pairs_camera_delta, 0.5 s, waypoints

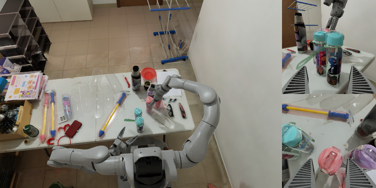R 84 56 1465, -37 42 83, 23 -82 52, 90. L -82 306 1382, 55 -55 63, 83 47 -31, 114. Camera 1472, -1 -54 -84

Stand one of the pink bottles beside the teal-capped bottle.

R: position x=-6 y=-3 z=+1 rotation rx=+0.3 ry=-0.4 rz=+0.2 grip=-18 | L: rotation rx=+0.0 ry=+0.0 rz=-0.1 grip=+1
